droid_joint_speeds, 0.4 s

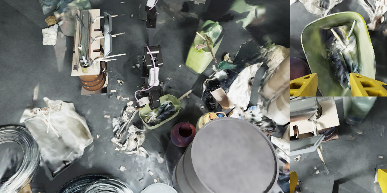R joints -13 77 98 -82 -7 -10, 279 -274 718, 50 0 -87, -1 -100 -1, 94. L joints 103 119 35 2 7 77, -40 493 281, 8 15 -98, 42 -90 -10, 39. Camera -50 1163 1759, 3 -45 -89, -100 -7 0

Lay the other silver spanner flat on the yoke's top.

[0.00, 0.00, 0.00, 0.00, 0.00, 0.00, 0.00, 0.53, 0.45, 0.02, 0.40, 0.11, 0.11, 0.53]
